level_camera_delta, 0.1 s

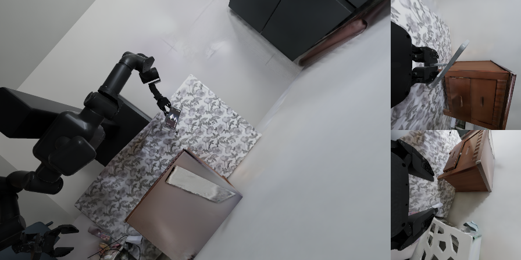R -632 1155 -532, 78 59 -21, -26 -1 -97, 82. L -138 1416 156, 57 22 -79, -81 0 -59, 11. Camera 1589, 0 100 6, 100 0 0

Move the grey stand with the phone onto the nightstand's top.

L499480487498509499489
